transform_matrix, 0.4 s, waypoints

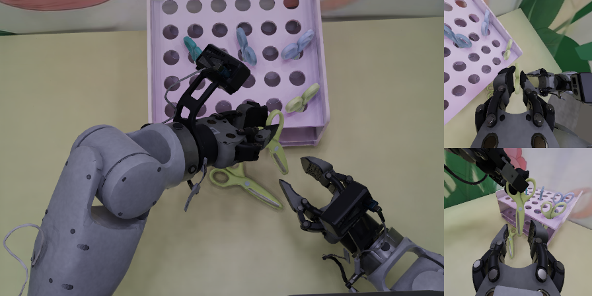R 387 -60 142, 70 71 -3, 71 -70 -1, 42. L 439 -16 200, 37 -75 -54, -61 -64 47, 8. Camera 186 46 1037, 26 0 -97, 0 -100 0
right matrix: 0.025 0.714 0.699 0.387 0.018 -0.700 0.714 -0.060 1.000 -0.005 -0.030 0.142; gripper: 0.042
left matrix: 0.700 -0.608 0.374 0.439 -0.156 -0.642 -0.750 -0.016 0.697 0.467 -0.545 0.200; gripper: 0.008

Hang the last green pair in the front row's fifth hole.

right matrix: 0.201 0.736 0.646 0.377 0.232 -0.677 0.699 -0.052 0.952 0.009 -0.307 0.120
left matrix: 0.637 -0.572 0.517 0.450 -0.178 -0.761 -0.623 -0.012 0.750 0.305 -0.587 0.221; gripper: 0.000
